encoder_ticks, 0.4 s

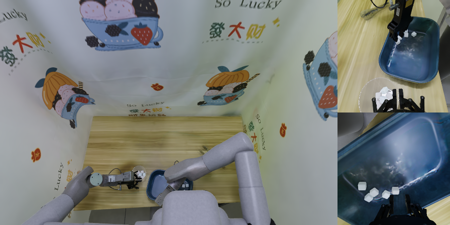R joints 96 0 -120 -110 32 55 35, 260 33 56, 18 1 -98, 67 73 13, 24. L joints 19 103 25 -112 -44 -20 -37, 260 231 99, 9 -76 -65, -100 -6 -7, 5. Camera 35 55 1272, 47 0 -88, -5 -100 -2
3138,2051,678,793,2410,2675,2441,24,2264,3216,2333,768,1543,1817,1622,5

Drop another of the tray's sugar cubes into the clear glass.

3084,2032,643,834,2393,2664,2411,24,2264,3216,2333,768,1543,1817,1622,0
